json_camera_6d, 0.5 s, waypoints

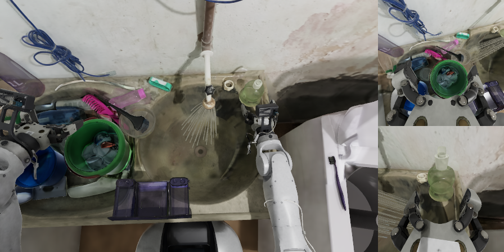R 261 -91 865, -12 -89 43, 99 -11 3, 106. L -352 -28 610, 19 -58 79, 98 20 -8, 121. Camera 854, 0 -30 -96
{"right": {"position": [0.261, -0.091, 0.865], "rotation": [-0.019, -0.433, -0.901, 0.993, -0.112, 0.033], "gripper": 0.106}, "left": {"position": [-0.352, -0.028, 0.610], "rotation": [0.112, -0.790, -0.603, 0.976, 0.202, -0.083], "gripper": 0.121}}

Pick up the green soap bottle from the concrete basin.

{"right": {"position": [0.254, -0.140, 0.886], "rotation": [-0.018, -0.430, -0.902, 0.993, -0.113, 0.034], "gripper": 0.101}, "left": {"position": [-0.352, -0.028, 0.610], "rotation": [0.112, -0.790, -0.603, 0.976, 0.202, -0.083], "gripper": 0.121}}
